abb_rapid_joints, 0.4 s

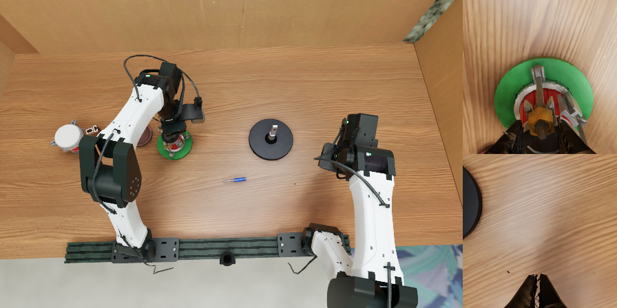R joints -12 64 55 -63 2 7, 223 -304 174, 31 -10 -95, -34 -94 -1, 0. L joints -13 116 92 -67 3 63, 370 150 96, -2 -5 -100, -97 -24 3, 27. Camera 4 -19 907, 32 0 -95, -3 -100 -1
T_ROB_R: MoveAbsJ [-11.6,63.7,54.7,-62.7,2.2,7.2], vmax, fine, tool0;
T_ROB_R: g_MoveTo 0.0;
T_ROB_L: MoveAbsJ [-13.1,116.0,92.2,-66.5,3.4,62.7], vmax, fine, tool0;
T_ROB_L: g_MoveTo 26.8;

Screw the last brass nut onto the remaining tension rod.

T_ROB_L: MoveAbsJ [-13.4,115.9,92.8,-66.8,3.8,57.3], vmax, fine, tool0;
T_ROB_L: g_MoveTo 26.7;
